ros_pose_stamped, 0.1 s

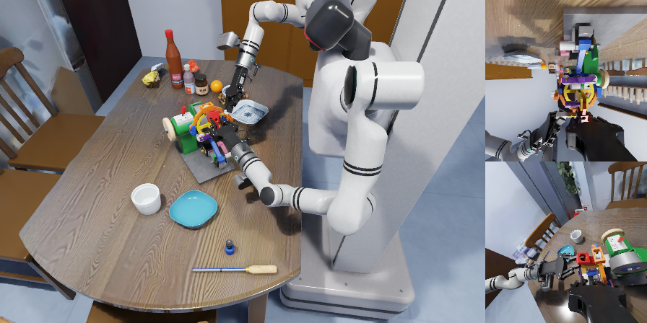R 328 -79 226, 25 65 -72, 57 -70 -43, 13. L 355 -20 211, 63 -77 8, 77 64 1, 22. Camera 158 725 807, 11 -70 -71, -99 -15 -1
right_pose: {position: {x: 0.3280, y: -0.0786, z: 0.2256}, orientation: {x: -0.894, y: -0.246, z: -0.222, w: 0.303}}
right_gripper: {position: 0.0135}
left_pose: {position: {x: 0.3553, y: -0.0197, z: 0.2113}, orientation: {x: 0.293, y: 0.610, z: -0.309, w: 0.668}}
left_gripper: {position: 0.0219}

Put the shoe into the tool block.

right_pose: {position: {x: 0.3315, y: -0.0760, z: 0.2248}, orientation: {x: -0.893, y: -0.242, z: -0.224, w: 0.305}}
right_gripper: {position: 0.0000}
left_pose: {position: {x: 0.3551, y: -0.0198, z: 0.2113}, orientation: {x: 0.293, y: 0.610, z: -0.309, w: 0.668}}
left_gripper: {position: 0.0000}
